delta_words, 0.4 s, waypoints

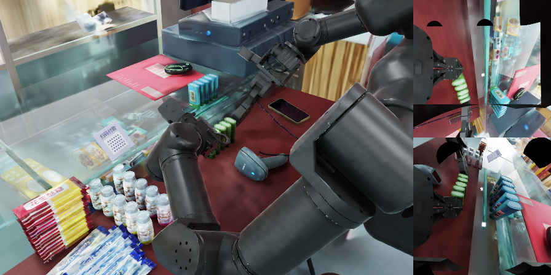R 87 646 1011, -58 79 -19, 40 47 79, 0. L -20 647 881, 2 75 66, 73 -46 50, 0. Camera 694, 0 57 82, 100 0 0

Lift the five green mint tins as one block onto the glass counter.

R left 12 down 17 near 12 tipaway 0 L right 8 down 14 away 13 tipaway 0
